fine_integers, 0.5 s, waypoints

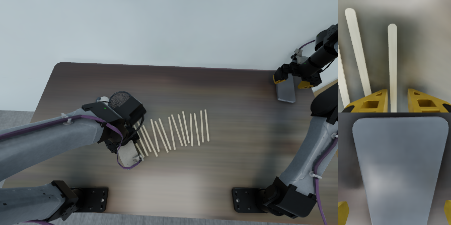R 450 -519 32, -2 1 -100, -22 -98 -1, 93. L 183 163 13, -4 3 -100, -53 85 5, 16. Camera 75 11 573, 39 -1 -92, 0 -100 1
44965,-51929,3195,-31152,3403,330,9256,18324,16280,1261,8634,-29918,-631,1566

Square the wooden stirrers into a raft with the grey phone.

44777,-52245,1679,-31216,3353,339,8412,19196,16201,8708,8584,-30153,-52,1627
